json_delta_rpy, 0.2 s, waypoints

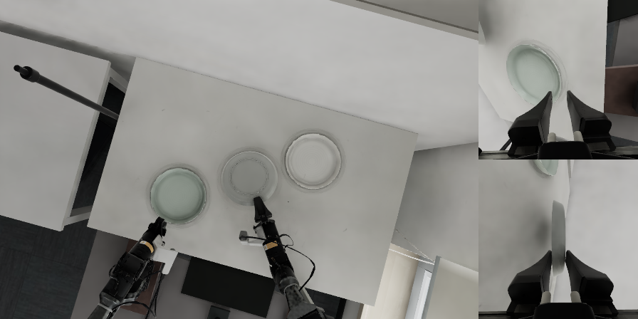R 337 -19 80, 79 54 -30, 25 17 95, 22. L 174 256 74, 37 -6 -93, -92 15 -37, 25. Camera 400 64 1264, 4 1 -100, 27 -96 0

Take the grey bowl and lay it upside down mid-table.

{"right": {"position": {"x": -3.0, "y": 3.1, "z": -0.1}, "rotation": {"roll": -0.1, "pitch": -0.3, "yaw": 1.1}, "grip": 0.00}, "left": {"position": {"x": 4.2, "y": -0.2, "z": -0.1}, "rotation": {"roll": 0.2, "pitch": -0.8, "yaw": 0.0}, "grip": 0.30}}
